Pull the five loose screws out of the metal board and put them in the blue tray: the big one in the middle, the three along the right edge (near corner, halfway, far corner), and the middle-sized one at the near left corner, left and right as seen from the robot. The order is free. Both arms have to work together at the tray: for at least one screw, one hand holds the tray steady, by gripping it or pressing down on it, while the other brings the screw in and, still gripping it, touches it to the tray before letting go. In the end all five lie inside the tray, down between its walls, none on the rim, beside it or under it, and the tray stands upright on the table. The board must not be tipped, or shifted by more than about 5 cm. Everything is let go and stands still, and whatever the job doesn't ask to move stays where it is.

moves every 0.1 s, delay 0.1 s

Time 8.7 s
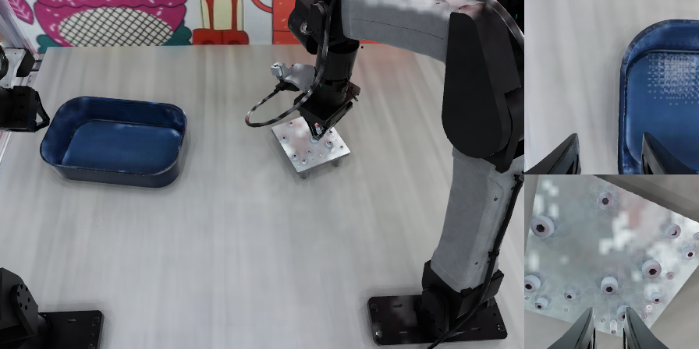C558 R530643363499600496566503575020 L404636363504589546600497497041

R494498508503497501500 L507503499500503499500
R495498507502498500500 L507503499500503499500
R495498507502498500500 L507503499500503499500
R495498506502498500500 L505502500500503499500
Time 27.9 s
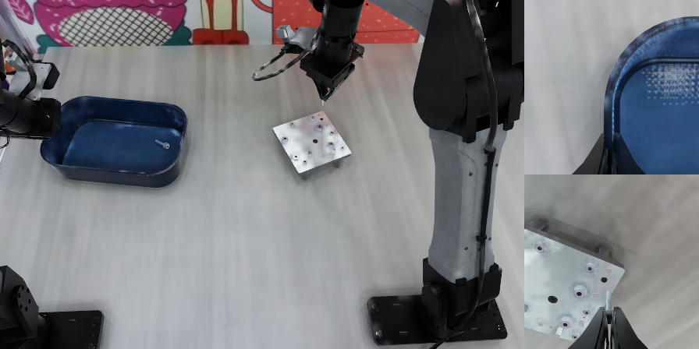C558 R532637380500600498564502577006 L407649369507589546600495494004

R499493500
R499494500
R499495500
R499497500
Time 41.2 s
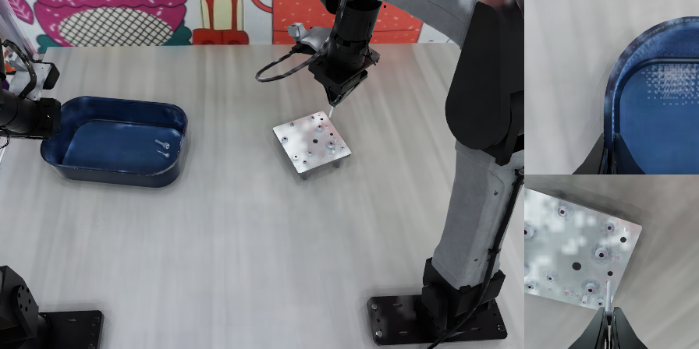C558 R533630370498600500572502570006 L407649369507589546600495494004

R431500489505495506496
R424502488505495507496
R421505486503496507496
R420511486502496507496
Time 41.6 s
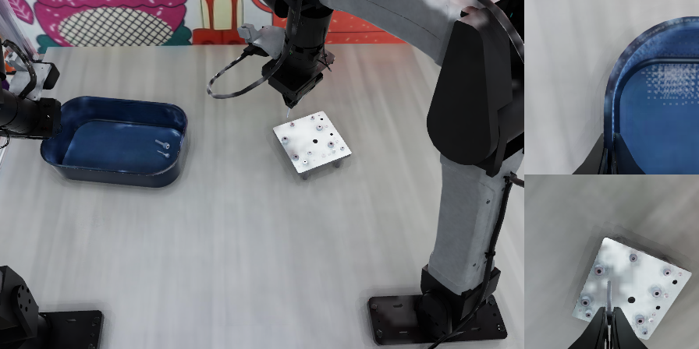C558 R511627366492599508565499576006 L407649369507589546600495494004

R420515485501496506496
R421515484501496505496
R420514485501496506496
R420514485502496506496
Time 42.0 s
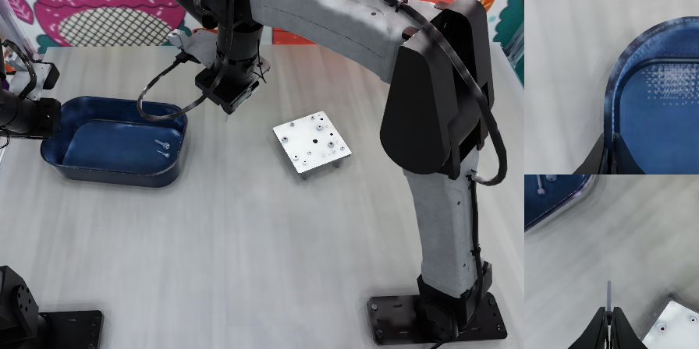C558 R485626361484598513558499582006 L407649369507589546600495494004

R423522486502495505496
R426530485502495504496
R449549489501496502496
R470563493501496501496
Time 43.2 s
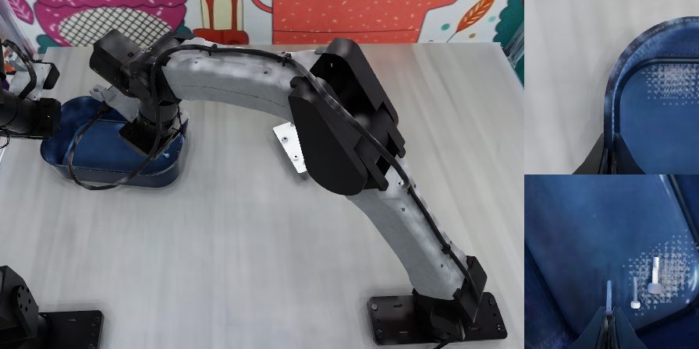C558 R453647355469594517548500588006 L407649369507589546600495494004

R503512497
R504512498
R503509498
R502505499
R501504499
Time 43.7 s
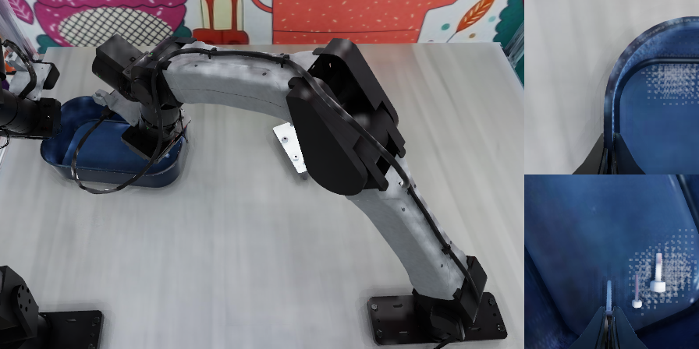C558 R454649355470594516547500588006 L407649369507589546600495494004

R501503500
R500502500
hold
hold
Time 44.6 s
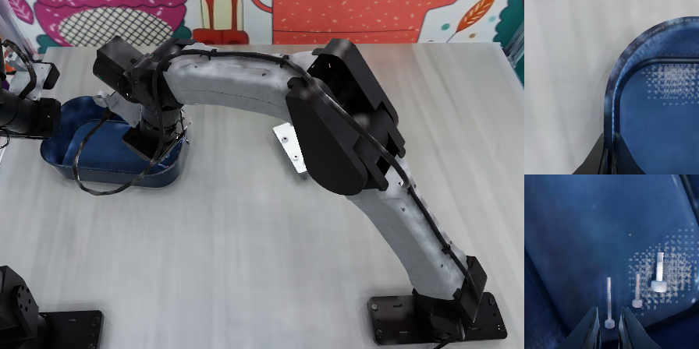C558 R454649355471594516547499588015 L407649369507589546600495494004

hold
R501490500500499499500
R503479500499498498500
R515465501499496497500
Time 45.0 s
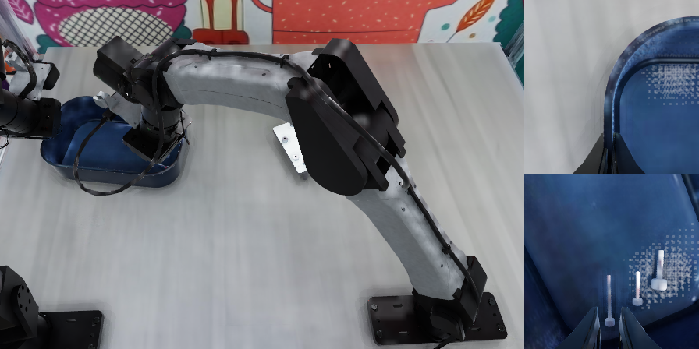C558 R455649354473595515547500588015 L407649369507589546600495494004

R523456505500494498500
R547464507499493497500
R562465513501493499500
R575473510500492498500
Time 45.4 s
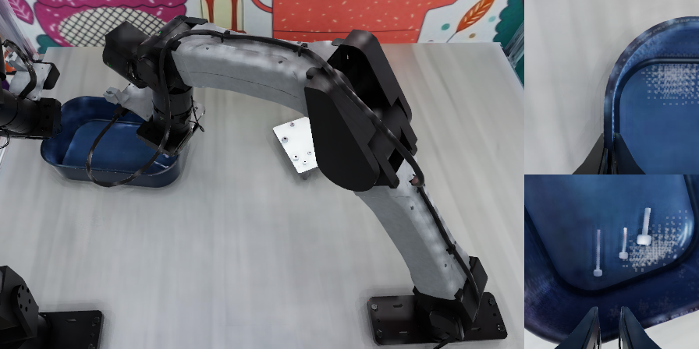C558 R466643354480597511542499591015 L407649369507589546600495494004

R578484508499491496500
R576491505498489495500
R575493503497488495500
R576492502497487495500
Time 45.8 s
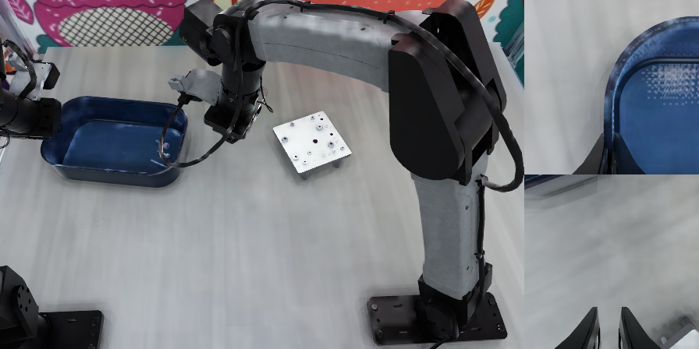C558 R493639357486599508537498593015 L407649369507589546600495494004

R577492500497487495500
R576492500497487495500
R576493500497487495500
R569497500497487495500
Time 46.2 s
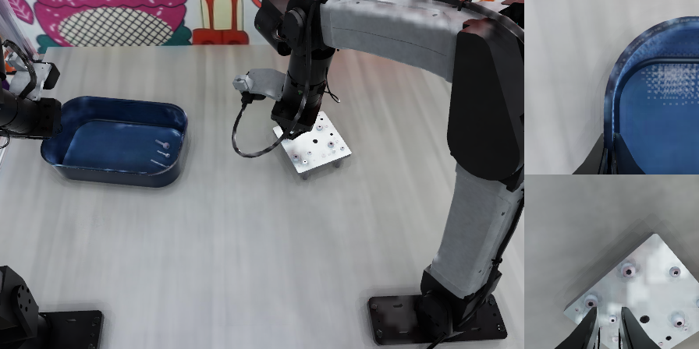C558 R519638359492600503529499596015 L407649369507589546600495494004

R562501500497488495500
R545509499498489496500
R532514497498490496500
R518513497499493497500
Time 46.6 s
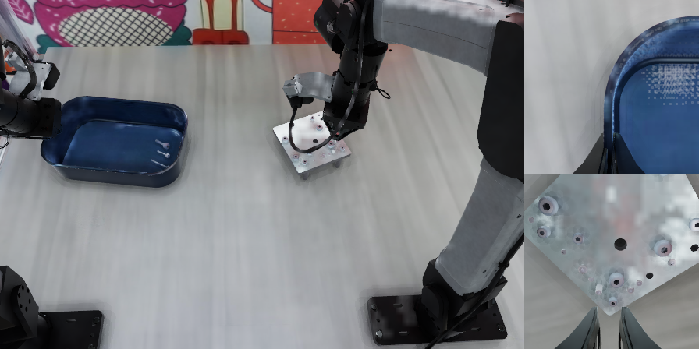C558 R538640359497600498521502598015 L407649369507589546600495494004

R509509499500495498500
R506504499
R505502499
R504501499
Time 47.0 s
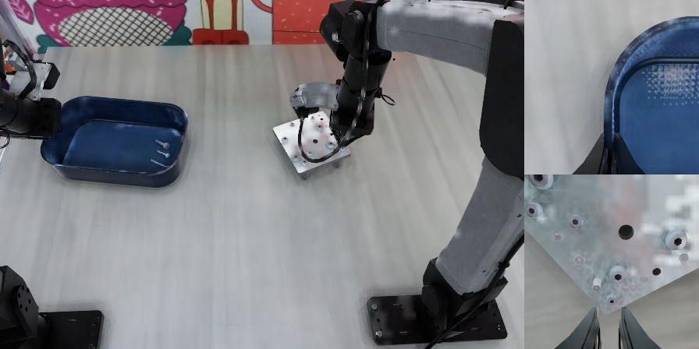C558 R540643359498600498515502599015 L407649369507589546600495494004

R504501499
R504501499
R504501499
R504500500
R503500500
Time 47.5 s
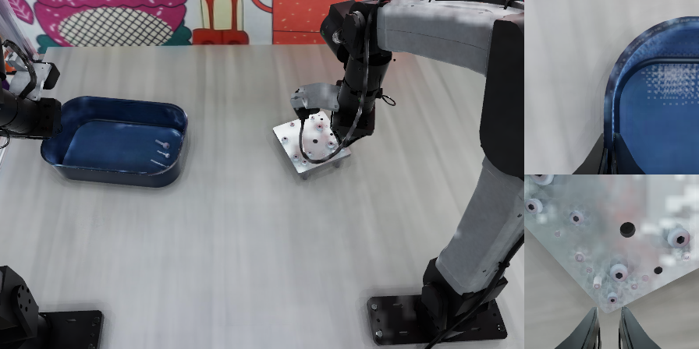C558 R540643359498600498515503599015 L407649369507589546600495494004

hold
hold
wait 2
R500504500
R501508500
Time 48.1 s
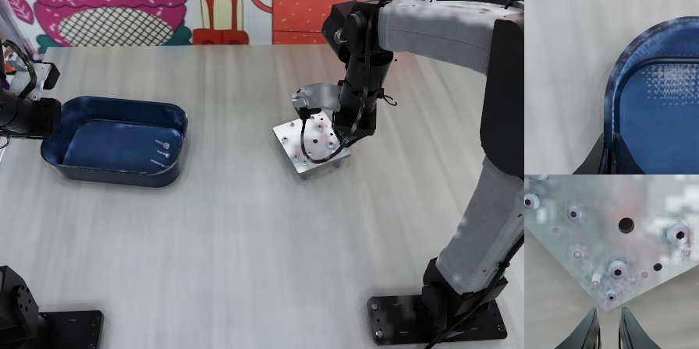C558 R541644359499600497515503599015 L407649369507589546600495494004

R501510500
R502510500
R501510500
R500511500
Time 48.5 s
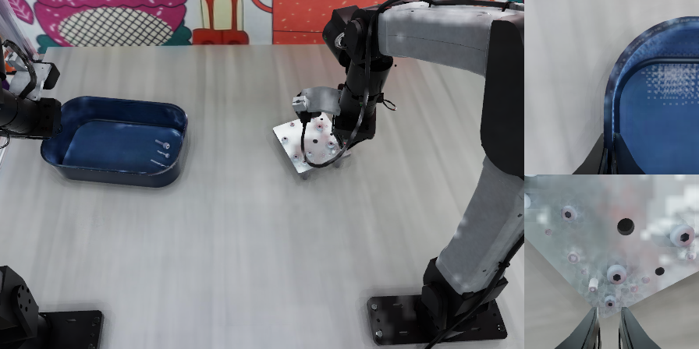C558 R541646359498600499516502599015 L407649369507589546600495494004

R500512499
R500511499
R500510498
R500508499
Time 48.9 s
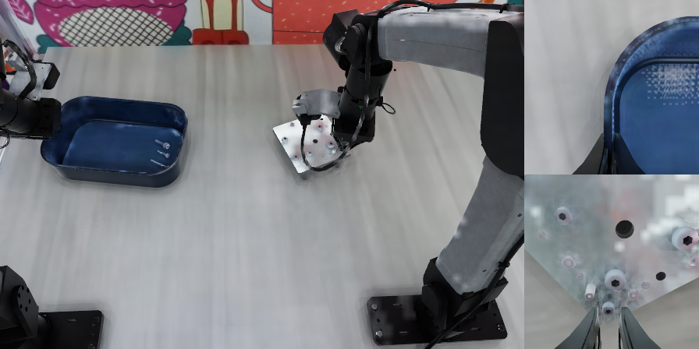C558 R541647359498600499516501599015 L407649369507589546600495494004

R500507498
R500507499
R500507499
R500506499
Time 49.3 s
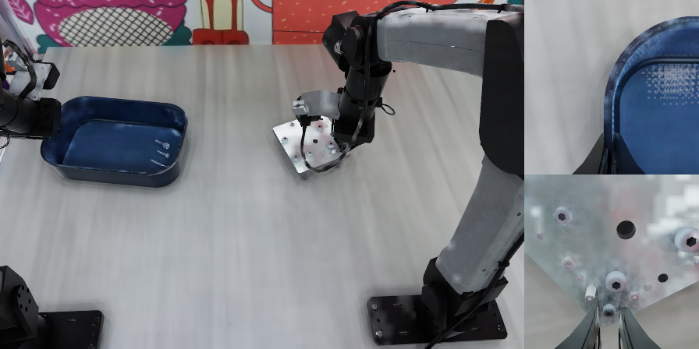C558 R541648359498600499516502599015 L407649369507589546600495494004

R500503499
hold
hold
hold
R500500500500500500486
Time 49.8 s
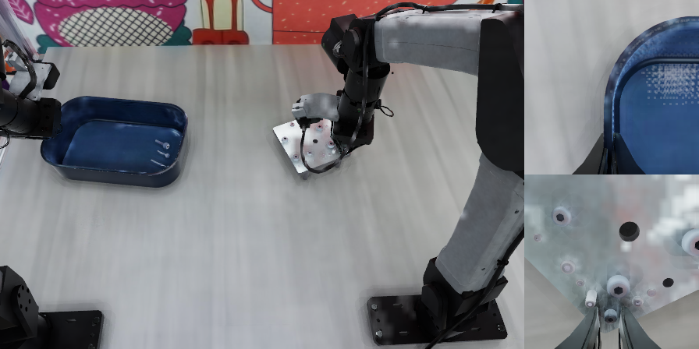C558 R541649359499600498516503599015 L407649369507589546600495494004

R500500500500500500486
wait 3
R498494505
R496489509
R496483511
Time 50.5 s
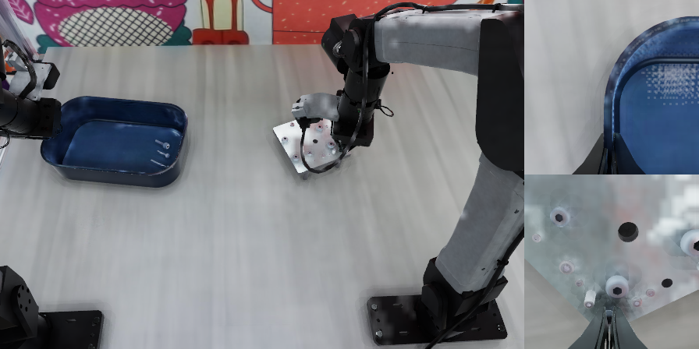C558 R541649359499600497516503599006 L407649369507589546600495494004

R496478510
R496476509503500501496
R496475509504500502496
R496473509504500502496
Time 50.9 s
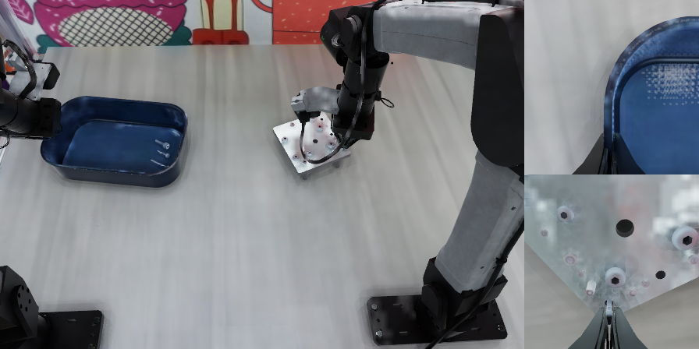C558 R541646359500600494516506599006 L407649369507589546600495494004

R497471509505500502496
R497460510505500502496
R497450509506500502496
R496457510507500502496
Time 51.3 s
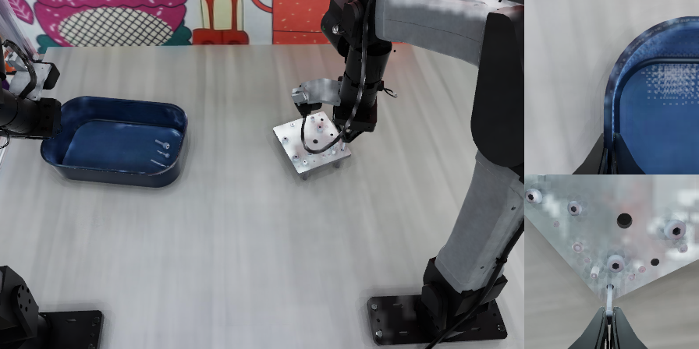C558 R541640359501600492516508598006 L407649369507589546600495494004

R497470510507500503496
R497480507506500502496
R498483505505500502496
R498483505505500502496
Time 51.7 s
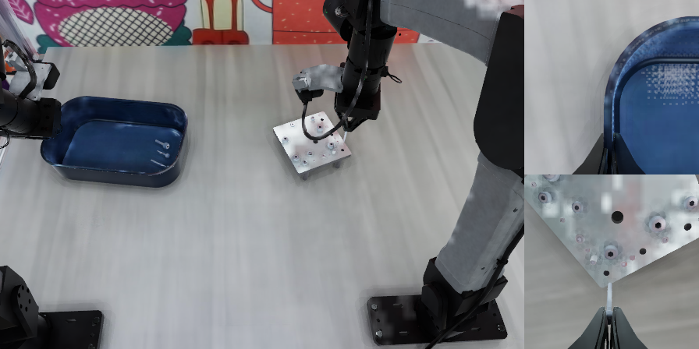C558 R541635360500600494516506599006 L407649369507589546600495494004

R498483505505500502496
R498485505505500502496
R499489503504500501496
R500495501
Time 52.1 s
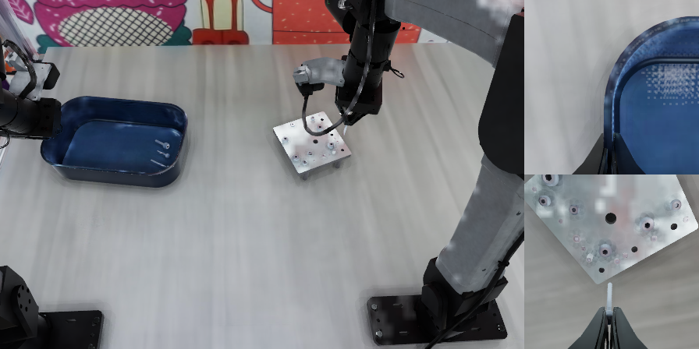C558 R540632361499600498515502599006 L407649369507589546600495494004

hold
hold
hold
R488501501500500501496
R476501501501500503496
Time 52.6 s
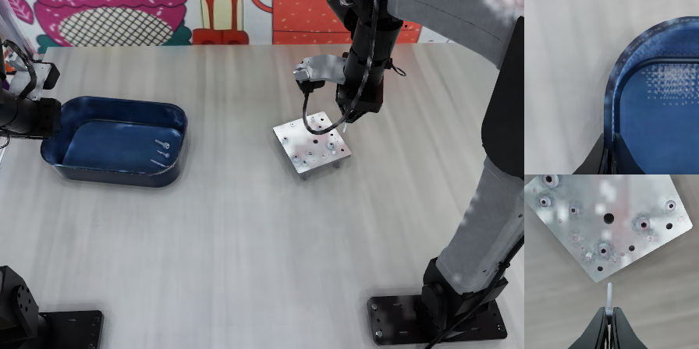C558 R540631362498600499515501599006 L407649369507589546600495494004

R457501501503501505496
R441504499503501506496
R424506501503501508496
R417510501502503510496
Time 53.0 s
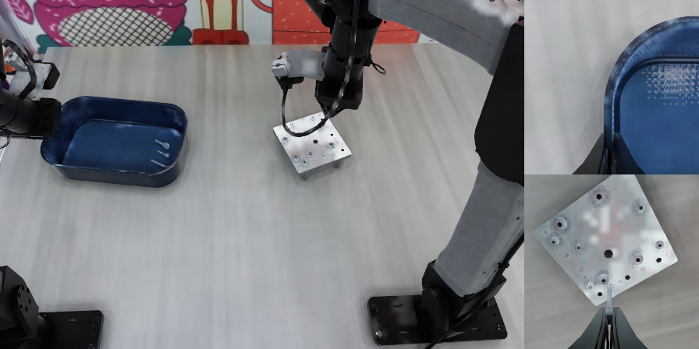C558 R528628363495600506513495599006 L407649369507589546600495494004

R412512500501504511496
R412512498501504511496
R412511498501505511496
R412511497501504510496
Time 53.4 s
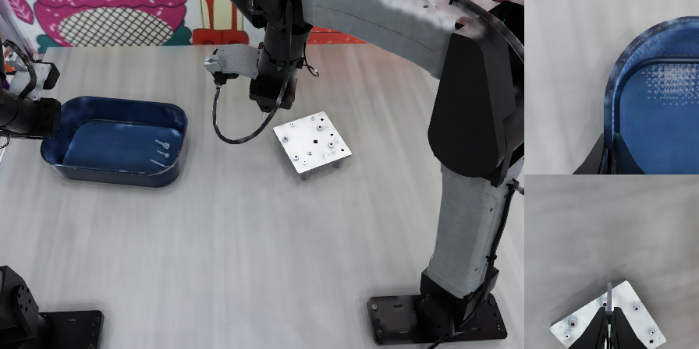C558 R501628364484598513512489599006 L407649369507589546600495494004

R413512497501504510496
R413513498501504510496
R415520498502504509496
R417527498502504509496
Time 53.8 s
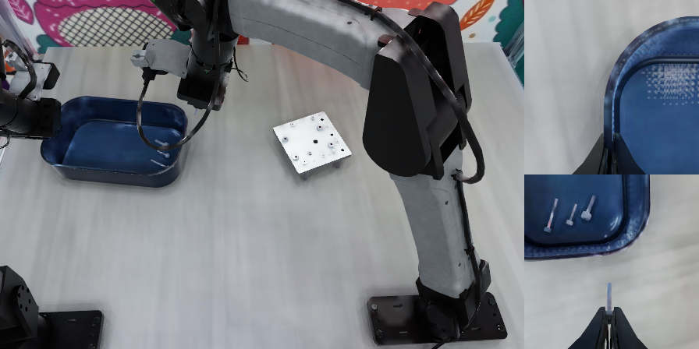C558 R472627365472594519513485598006 L407649369507589546600495494004

R440546497502504507496
R462561497501503506496
R488564496499503502496
R502565493497503498496
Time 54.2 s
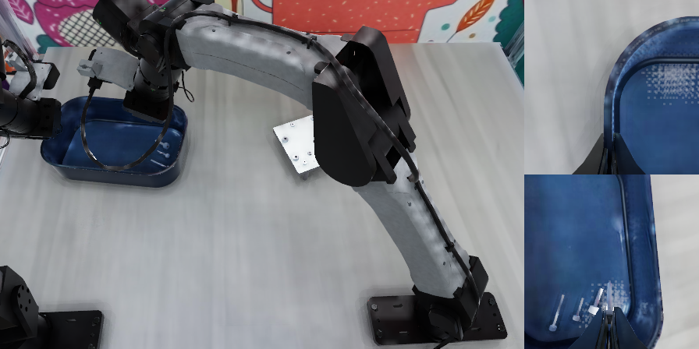C558 R451635366458587525516480597006 L407649369507589546600495494004

R506552492497502496496
R505539492497502497496
R503529493498502497496
R503525492497502497496
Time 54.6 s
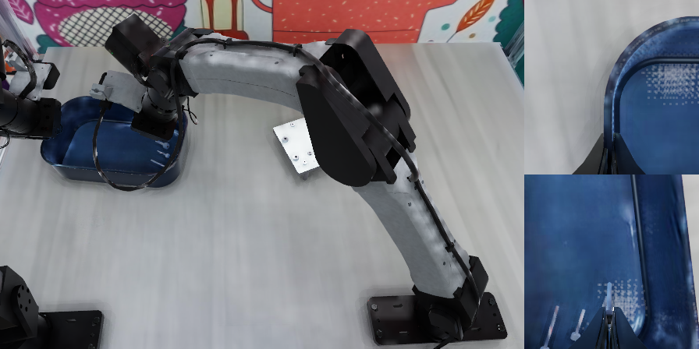C558 R451645366458587526518480596006 L407649369507589546600495494004

R503522493497501497496
R502521493497501497496
R502521492497501497496
R502521493498501497496
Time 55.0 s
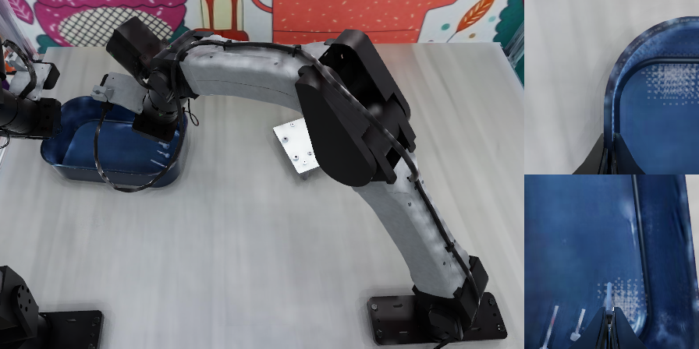C558 R451646366459587526518480596006 L407649369507589546600495494004

R502520493498501497496
R501515494
R500511496
R500506498
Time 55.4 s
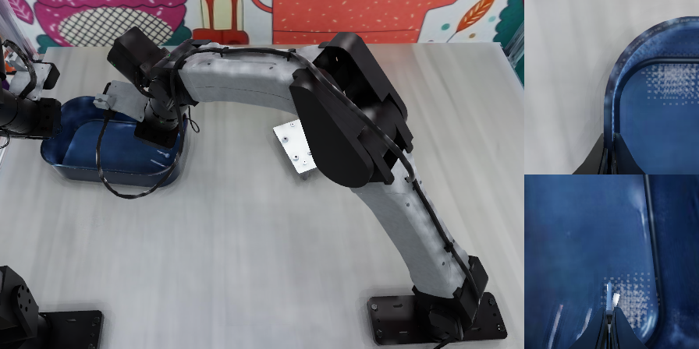C558 R452650365461588525519481596006 L407649369507589546600495494004

R500502500
hold
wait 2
R499500500500499501514
R499499500500499501510
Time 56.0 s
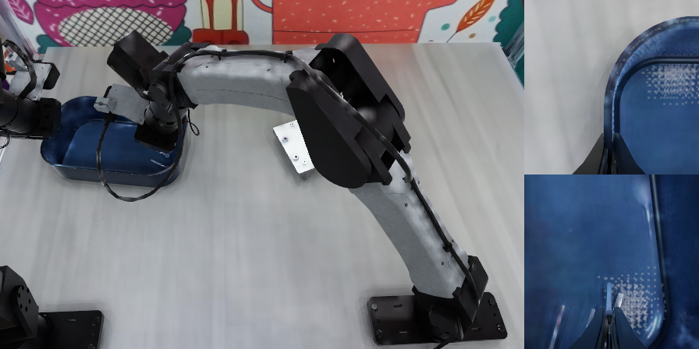C558 R452651364461589525519481596007 L407649369507589546600495494004

R500500499500499500507
hold
hold
hold
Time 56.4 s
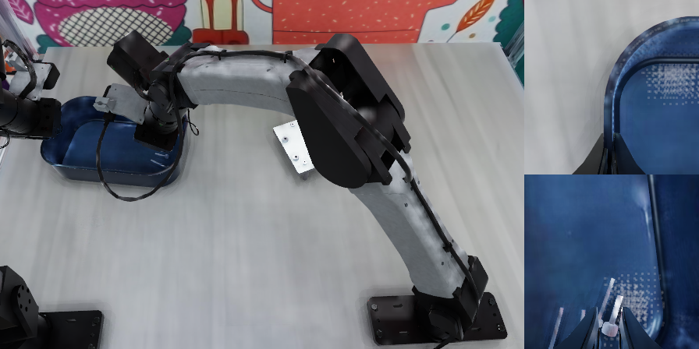C558 R452651365461589525519481596016 L407649369507589546600495494004

R501489499498500499500
R502478499497500497500
R511461500497500496500
R516446503499500498500
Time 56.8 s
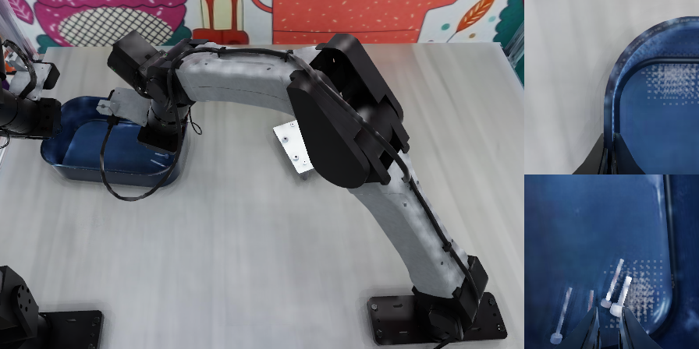C558 R455650362468592521518484597016 L407649369507589546600495494004

R539455500498499497500
R554457498499499498500
R570460498498500497500
R579470496496500495500
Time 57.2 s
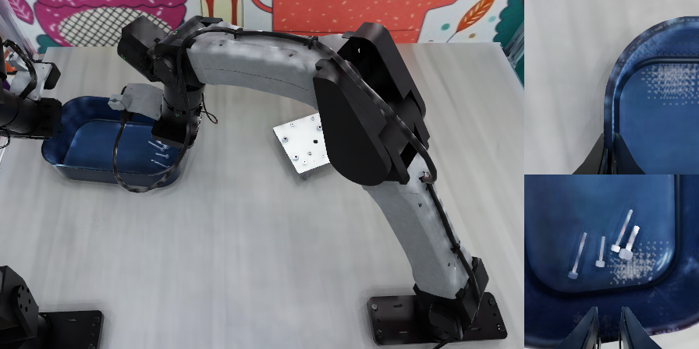C558 R467643358475596514515489598016 L408649369508589546600495493004

R583483495495499492500
R580487492495498492500
R576484490496497493500
R575481491496497494500
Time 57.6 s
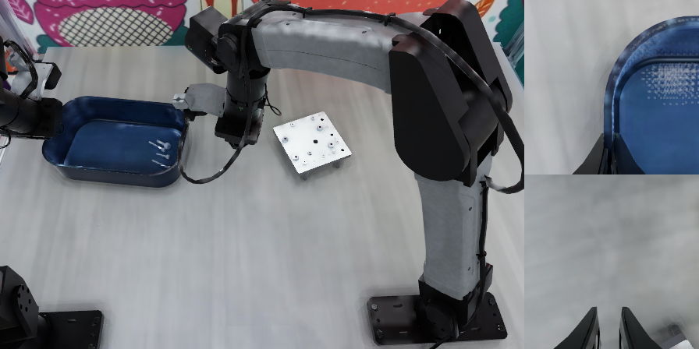C558 R495641355488599506516496599016 L408649369508589545600495493004

R568485493497497495500
R561491494498497496500
R544500495499497496500
R532506497499497497500
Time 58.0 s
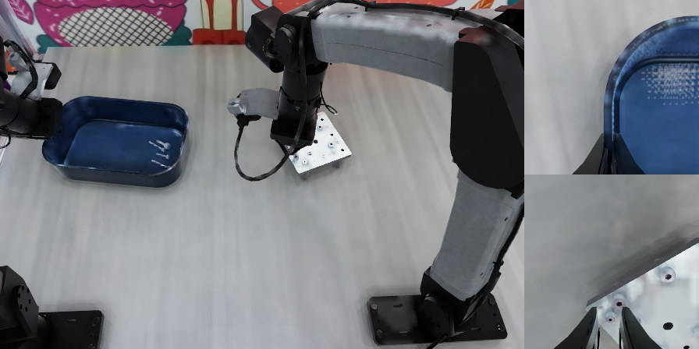C558 R517641351496600499516502599016 L408649369508589545600495493004

R518506500500497498500
R511502503
R505497506503499500500
R505495505
